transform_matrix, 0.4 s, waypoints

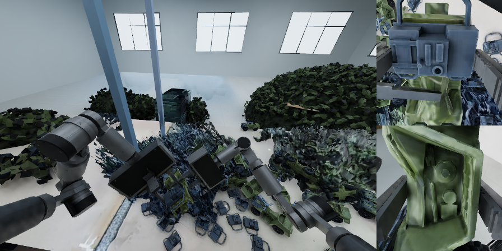R 429 33 317, -30 82 -49, -8 -53 -84, 47. L 377 49 379, -1 -53 -85, -41 78 -48, 64. Base. Camera 137 1 787, 85 -1 -53, 0 -100 1
right matrix: 0.950 -0.077 -0.302 0.429 0.218 -0.529 0.820 0.033 -0.223 -0.845 -0.486 0.317; gripper: 0.047
left matrix: -0.911 -0.412 -0.010 0.377 -0.346 0.776 -0.527 0.049 0.225 -0.477 -0.850 0.379; gripper: 0.064
base: 0.000 0.000 0.000

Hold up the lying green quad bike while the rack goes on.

right matrix: 0.949 -0.080 -0.303 0.429 0.218 -0.529 0.820 0.034 -0.226 -0.845 -0.485 0.319; gripper: 0.002
left matrix: -0.911 -0.412 -0.010 0.377 -0.346 0.776 -0.527 0.047 0.225 -0.477 -0.850 0.374; gripper: 0.023
base: 0.000 0.000 -0.001
